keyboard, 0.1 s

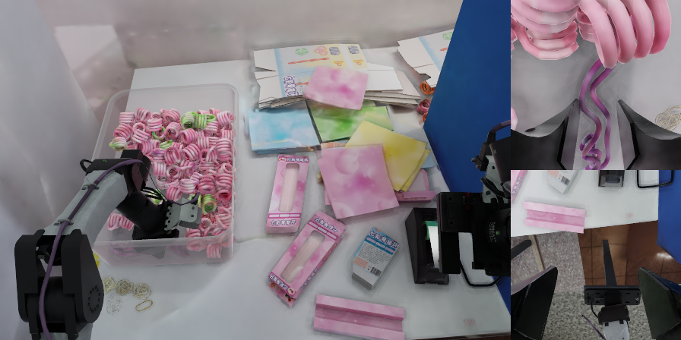R 265 552 254, 2 88 47, 100 1 -7, 87. L -272 833 445, 37 93 -8, 3 -9 -100, 40. Camera 855, -6 79 61, 100 7 0

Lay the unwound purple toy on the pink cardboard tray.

L> a1 r4 s1 j1 x7
